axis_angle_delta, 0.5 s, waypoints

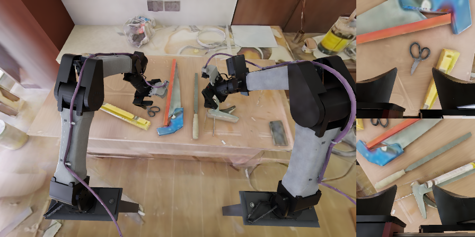R 438 -126 132, 35 59 -73, 86 -52 -1, 86. L 457 169 85, -4 -39 -92, -96 25 -7, 87. Camera -29 2 759, 49 2 -87, 2 -100 -1

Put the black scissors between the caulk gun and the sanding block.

right position: 0.4 10.7 0.0; rotation: -0.27 0.96 0.11 0.4; gripper: 8.7
left position: -0.3 9.4 0.8; rotation: -0.12 0.04 0.99 55.0; gripper: 8.7
